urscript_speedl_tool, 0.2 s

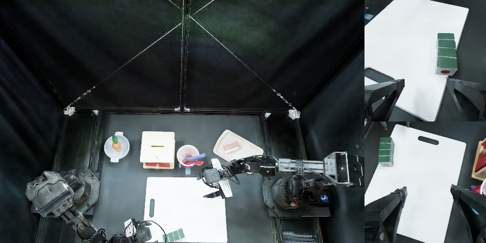R 103 1046 213, -70 68 -23, -31 0 95, 63. L -97 1179 52, 67 68 28, 38 1 -92, 63. Camera 1235, 2 90 43, 100 -2 0

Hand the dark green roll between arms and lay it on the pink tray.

speedl(in_tool([-0.007, -0.012, -0.014, 0.13, 0.08, -0.18]), a=5) # right
rq_move(0) # right
speedl(in_tool([-0.001, 0.046, 0.025, -0.06, 0.00, 0.10]), a=5) # left
rq_move(0) # left
